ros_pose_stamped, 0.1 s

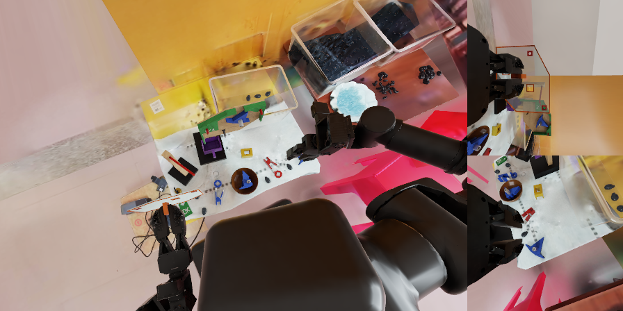R 246 -292 77, 4 19 -98, -46 -87 -19, 29. L 261 185 237, 98 -20 0, -20 -98 0, 12. Camera 158 26 900, 24 -13 -96, -45 -89 1
right_pose: {position: {x: 0.2462, y: -0.2921, z: 0.0772}, orientation: {x: -0.966, y: 0.239, z: 0.003, w: 0.097}}
right_gripper: {position: 0.0290}
left_pose: {position: {x: 0.2610, y: 0.1851, z: 0.2365}, orientation: {x: 0.702, y: -0.072, z: 0.705, w: 0.070}}
left_gripper: {position: 0.0121}

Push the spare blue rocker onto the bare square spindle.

right_pose: {position: {x: 0.2482, y: -0.3066, z: 0.0751}, orientation: {x: -0.975, y: 0.212, z: 0.004, w: 0.072}}
right_gripper: {position: 0.0302}
left_pose: {position: {x: 0.2610, y: 0.1851, z: 0.2365}, orientation: {x: 0.702, y: -0.073, z: 0.705, w: 0.070}}
left_gripper: {position: 0.0000}
